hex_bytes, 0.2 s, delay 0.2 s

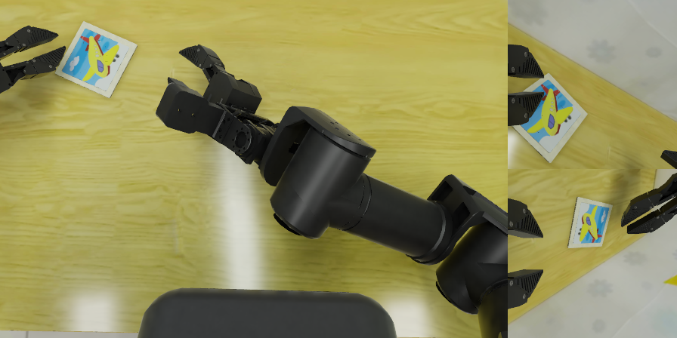R -126 769 295, -54 60 60, 45 -40 80, 41. L -347 784 344, 43 69 59, 44 41 -80, 18. Camera 857, -2 99 17, 100 2 0

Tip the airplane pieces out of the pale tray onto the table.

8827B98C68A77DE64DC437B97D983478F7CB980FFF
